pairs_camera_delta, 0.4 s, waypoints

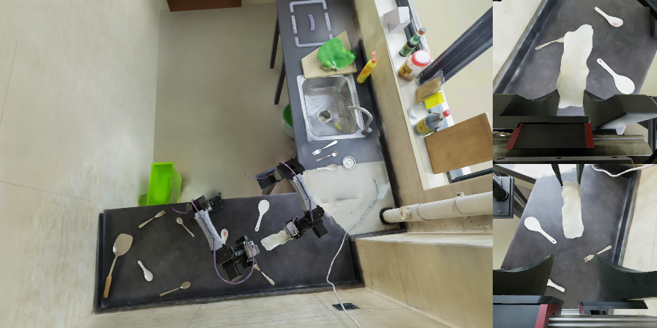R 26 432 1335, 79 -9 61, 36 87 -33, 87. L 229 369 1417, -68 60 42, -51 -80 32, 46. Camera 1632, 0 -26 -97

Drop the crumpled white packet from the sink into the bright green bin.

R: position x=+0 y=+1 z=+0 rotation rx=-0.2 ry=+0.1 rz=+0.0 grip=+1 | L: position x=-8 y=+4 z=-12 rotation rx=-1.5 ry=-4.6 rz=+2.2 grip=-42
